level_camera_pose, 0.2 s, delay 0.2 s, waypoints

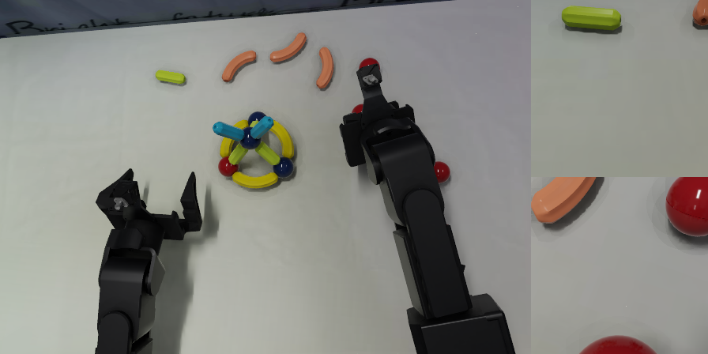R 69 699 266, -18 74 65, 97 0 26, 34. L -250 687 173, 7 38 92, 100 1 -8, 99. Camera 752, -12 96 24, 99 12 0
R517675317482574565597500526034 L438672293507538592600501492099

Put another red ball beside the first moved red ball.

R526676305484574566597500525020 L437672293
